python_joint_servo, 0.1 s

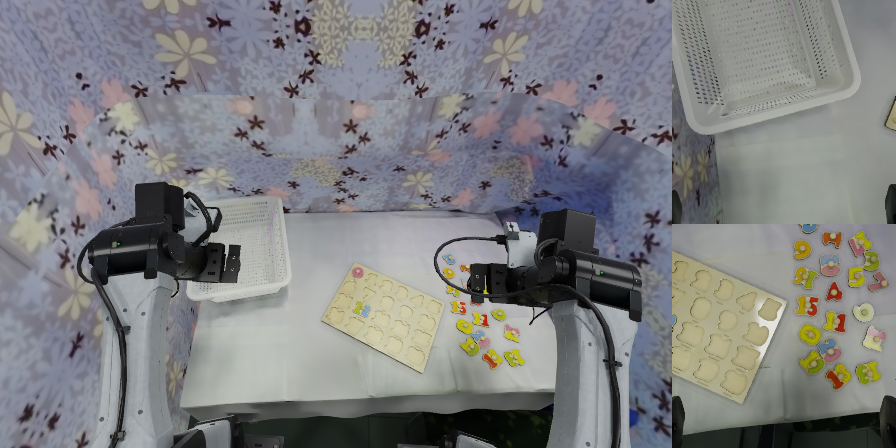R joints -14 76 98 -84 -5 -12, 267 -281 320, 47 -2 -88, -2 -100 1, 98. L joints 13 76 99 -84 7 11, 274 275 326, 49 0 -87, 1 -100 1, 98. Camera -54 32 845, 66 1 -75, 5 -100 3
right.servo_j([-0.242, 1.323, 1.704, -1.469, -0.093, -0.208])
right.gripper.move(0.098)
left.servo_j([0.234, 1.335, 1.726, -1.460, 0.115, 0.185])
left.gripper.move(0.098)

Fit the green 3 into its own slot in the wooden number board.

right.servo_j([-0.255, 1.339, 1.695, -1.452, -0.094, -0.214])
right.gripper.move(0.088)
